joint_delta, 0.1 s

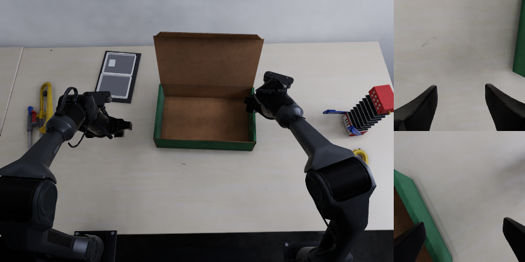R joints 22 116 -86 -22 60 54, 414 -208 113, 24 -26 -94, -38 -91 15, 98. L joints -1 99 -62 -5 53 -1, 329 282 106, 11 -6 -99, 4 -100 6, 59. Camera 9 -2 911, 39 3 -92, 5 -100 -1

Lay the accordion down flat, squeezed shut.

R490478501454514560502 L570458557493490565501
